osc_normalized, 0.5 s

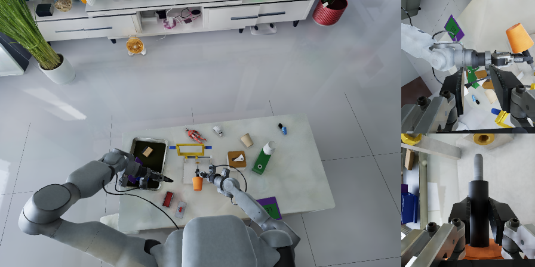R 438 34 62, 43 61 -66, -11 -69 -71, 20. L 333 174 358, -15 -76 -63, 42 53 -74, 27. Camera 69 29 1474, 42 -2 -91, -7 -100 -1

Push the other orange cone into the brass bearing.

[0.033, 0.007, -0.042, -0.007, 0.036, -0.016, 1.00, 0.002, -0.001, 0.001, 0.001, 0.001, 0.000, 0.46]
